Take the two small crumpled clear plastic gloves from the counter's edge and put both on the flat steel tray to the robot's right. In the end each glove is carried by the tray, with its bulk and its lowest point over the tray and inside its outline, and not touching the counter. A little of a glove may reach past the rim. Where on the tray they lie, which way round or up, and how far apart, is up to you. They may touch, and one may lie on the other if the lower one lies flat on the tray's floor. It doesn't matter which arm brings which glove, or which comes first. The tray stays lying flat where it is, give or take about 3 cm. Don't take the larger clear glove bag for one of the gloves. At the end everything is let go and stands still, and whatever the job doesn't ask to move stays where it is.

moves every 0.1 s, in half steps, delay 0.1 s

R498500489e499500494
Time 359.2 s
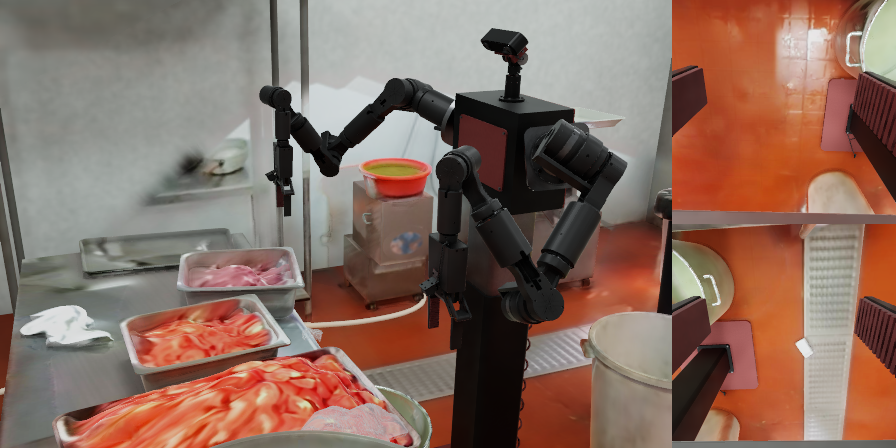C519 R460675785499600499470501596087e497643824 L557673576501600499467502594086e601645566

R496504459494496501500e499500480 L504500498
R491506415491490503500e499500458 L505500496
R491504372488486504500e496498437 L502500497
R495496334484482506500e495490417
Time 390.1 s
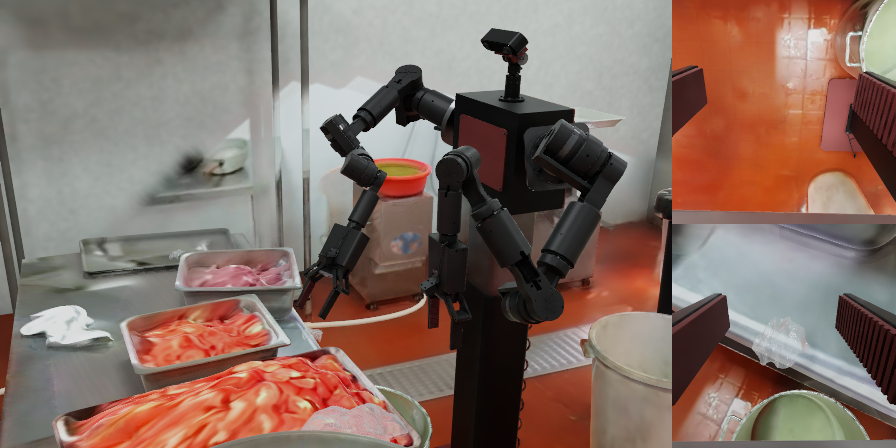C519 R485684630453574452429500570068e514615752 L557673576501600499467502594086e601645566

R510508507498506503500
R508508505498504503500
R508510505498504503500
R507508504
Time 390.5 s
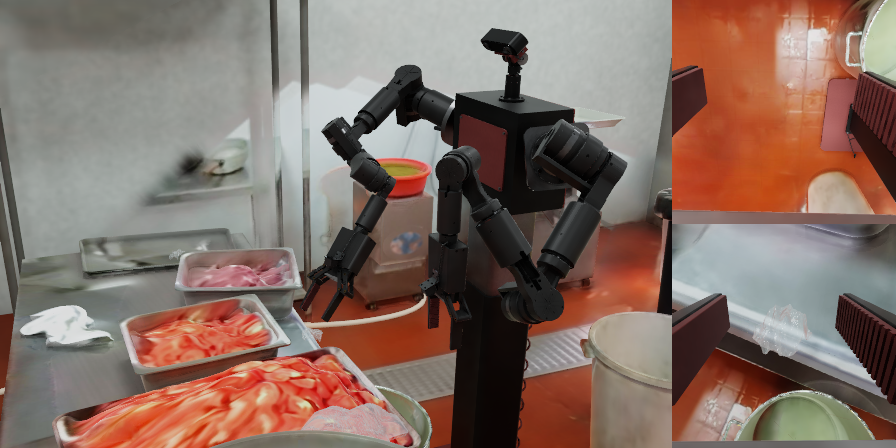C519 R487686631450573453432500573068e515617752 L557673576501600499467502594086e601645566

R508506503499502502500
R508506503498504503500
R507506504
R507504504499502502500e501492496
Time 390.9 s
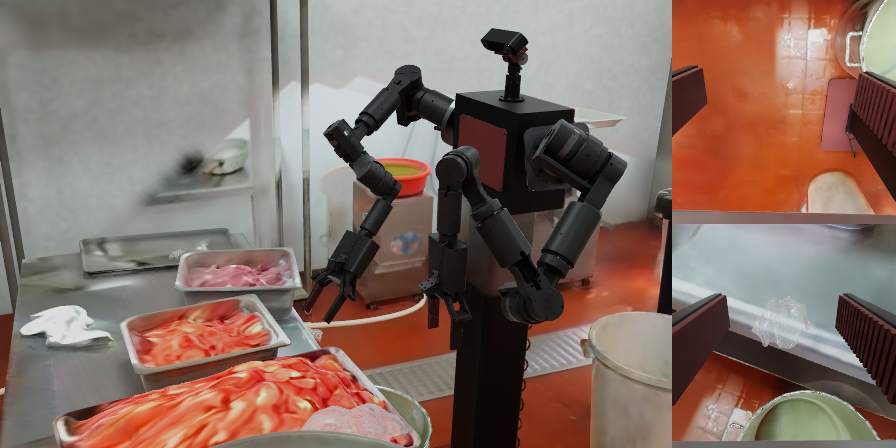C519 R488687632447571454434500575068e516619752 L557673576501600499467502594086e601645566

R505504503e501490496
R504502501501502503500
hold
R504502501499502502500
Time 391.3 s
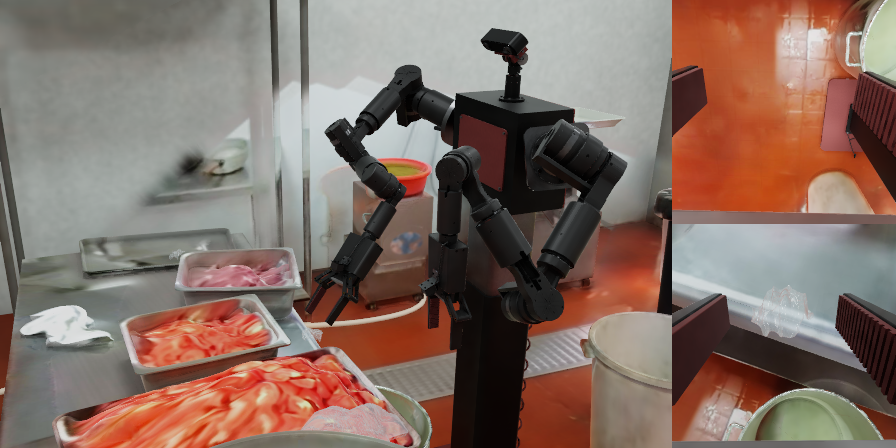C519 R490689633446571454435500576068e517618752 L557673576501600499467502594086e601645566

hold
R502502501
R503502502499502502500
R503502502
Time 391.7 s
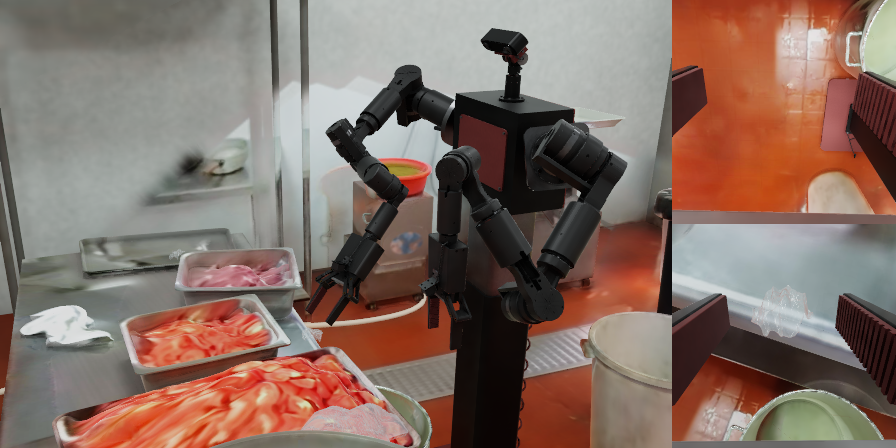C519 R490689633445570455437500578068e517618751 L557673576501600499467502594086e601645566

R504502501
R504502501499502502500
R503502502
R504502501e501492496
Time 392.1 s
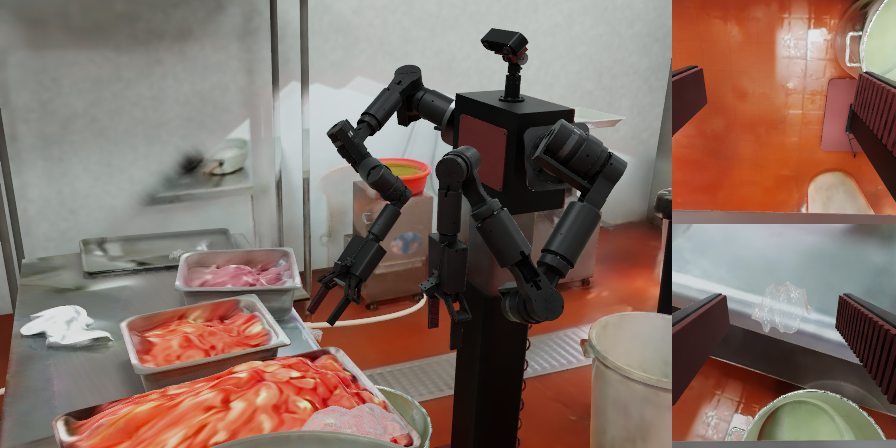C519 R491689634444569455438500578068e518619751 L557673576501600499467502594086e601645566

R503504502499502502500e501490496
hold
hold
hold
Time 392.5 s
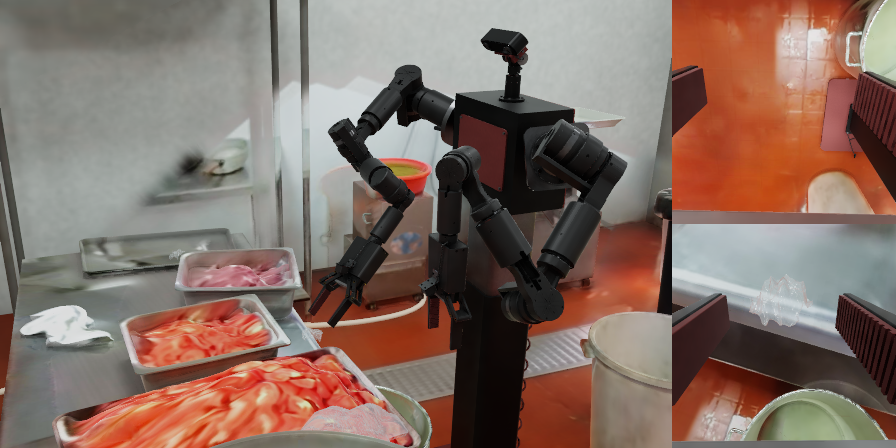C519 R491690634442569456439500579068e518618751 L557673576501600499467502594086e601645566

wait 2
R496506495
R489514491
R488518490
R486518488
